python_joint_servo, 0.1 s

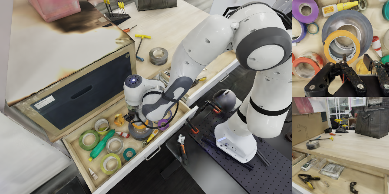R joints 23 20 15 -134 -11 154 47, 401 335 -25, 1 2 -100, 0 100 2, 44. Camera 72 540 800, 41 -35 -84, -65 -76 0
arm.servo_j([0.402, 0.352, 0.267, -2.333, -0.199, 2.683, 0.821])
arm.gripper.move(0.044)

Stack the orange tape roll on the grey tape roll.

arm.servo_j([0.438, 0.419, 0.248, -2.275, -0.235, 2.667, 0.870])
